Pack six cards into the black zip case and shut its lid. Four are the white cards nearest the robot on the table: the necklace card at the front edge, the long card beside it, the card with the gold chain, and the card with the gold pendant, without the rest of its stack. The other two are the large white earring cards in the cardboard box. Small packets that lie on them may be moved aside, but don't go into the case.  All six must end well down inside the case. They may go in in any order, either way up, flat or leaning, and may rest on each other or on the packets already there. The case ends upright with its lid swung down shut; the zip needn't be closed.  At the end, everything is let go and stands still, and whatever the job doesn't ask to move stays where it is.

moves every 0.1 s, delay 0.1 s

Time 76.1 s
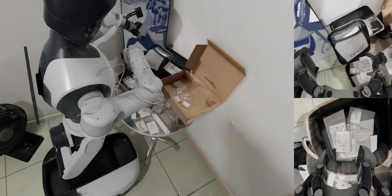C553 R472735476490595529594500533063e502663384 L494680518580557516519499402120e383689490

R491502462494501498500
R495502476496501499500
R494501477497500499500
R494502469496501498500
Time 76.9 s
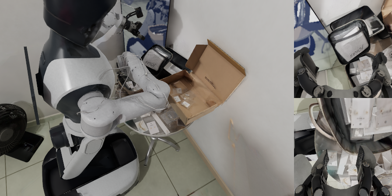C553 R467736453494598518596501529063e510662376 L494680518580557516519499402120e383689490

R492511464494501498500
R495507477496500499500
R496512479496500499500
R495520474496501498500e503496498
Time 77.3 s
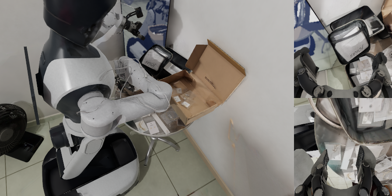C553 R465740443496599512596501528063e512661373 L494680518580557516519499402120e383689490

R494523471496501499500e503497498
R498515480497500499500
R499513485497501499500
R497514487
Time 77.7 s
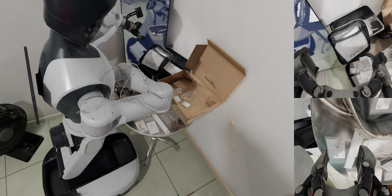C553 R464747434497600508596501526063e513661372 L494680518580557516519499402120e383689490

R496514487498500499500
R497512489e499500502
R498510492499500499500
R499507493498500499500
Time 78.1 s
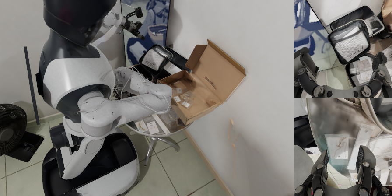C553 R463752430498600506597500526063e513662372 L494680518580557516519499402120e383689490

R498506495
R498506495
R498506494
R498506494499500500500
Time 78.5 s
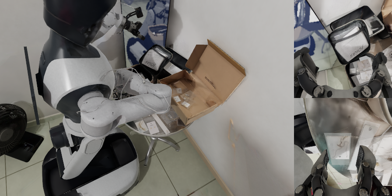C553 R462754428498600505597500526063e512663372 L494680518580557516519499402120e383689490

R499505495
R500503498
hold
hold
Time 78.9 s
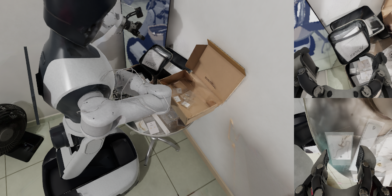C553 R462755427498600503597501526063e512663372 L494680518580557516519499402120e383689490

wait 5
R499502498
R498503496
R497503496500499499500
R497504496
R496504495
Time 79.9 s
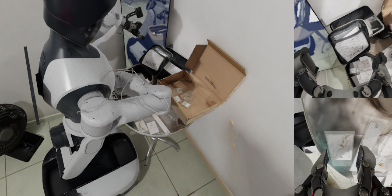C553 R462756426499600504597500526063e512664372 L494680518580557516519499402120e383689490

R496504495500498500500
R497503498
R499503499
R499504500
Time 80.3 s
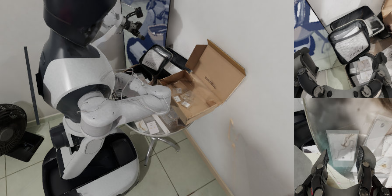C553 R461758425499600504596500527063e512665372 L494680518580557516519499402120e383689490

R499504500
R499504500
R499503501
R500503501
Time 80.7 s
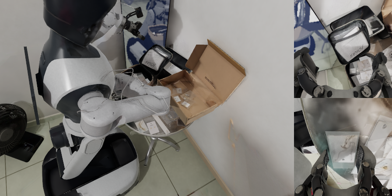C553 R461759425499600504596500527063e512665372 L494680518580557516519499402120e383689490

R500500500
hold
R500499500
hold
R500499500500500500475
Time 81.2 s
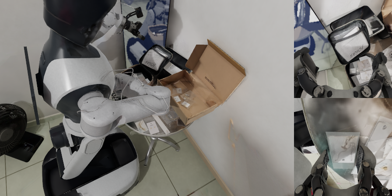C553 R460759425499600504596500527063e511665372 L494680518580557516519499402120e383689490

R500500500500500500475
R501500500500500500484
R501500500500500500488
R501500500500500500488
